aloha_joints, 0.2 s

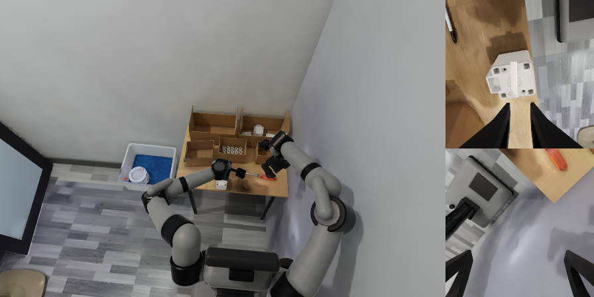R joints -123 28 -109 -79 93 67 -37, 394 -149 363, -2 0 -100, 66 -75 -2, 89. L joints -49 35 -63 -106 -27 48 -79, 451 78 132, 0 0 -100, -99 17 -1, 19. Camera -83 46 1277, 52 4 -85, 9 -100 1
[-0.849, 0.607, -1.093, -1.852, -0.475, 0.838, -1.372, 0.21, -2.146, 0.480, -1.897, -1.385, 1.621, 1.163, -0.645, 0.99]

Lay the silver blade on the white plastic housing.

done
